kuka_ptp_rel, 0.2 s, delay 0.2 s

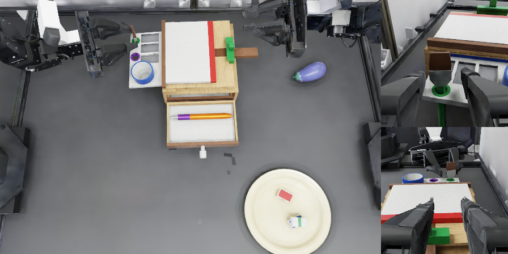R joints -58 16 43 -59 -73 27, 260 -103 175, 5 100 1, 100 -5 -1, 26. L joints 59 22 53 46 -74 -11, 271 143 108, 27 -96 -8, -96 -27 -1, 35. Camera -116 8 679, 30 1 -95, -1 -100 -1

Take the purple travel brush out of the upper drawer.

R: GRIP(27.3)
L: PTP_REL {A1 -1.19, A2 -9.81, A3 3.35, A4 -0.24, A5 8.17, A6 -0.67}
L: GRIP(35.1)
